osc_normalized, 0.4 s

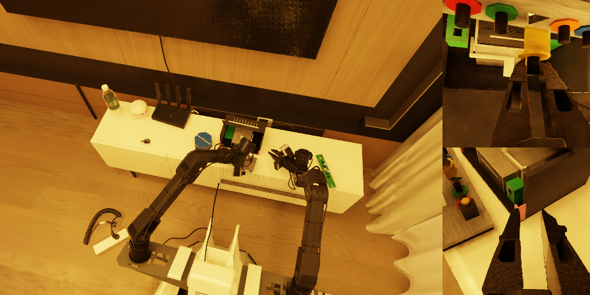R 526 -136 100, 56 76 -32, 80 -60 -1, 15. L 504 34 77, 66 12 -74, -20 98 -1, 9. Camera -202 -51 1320, 49 12 -86, 24 -97 1

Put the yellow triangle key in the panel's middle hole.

[0.000, 0.000, 0.000, 0.000, 0.000, 0.000, 0.71, 0.006, 0.002, -0.004, -0.001, 0.012, -0.066, 1.00]
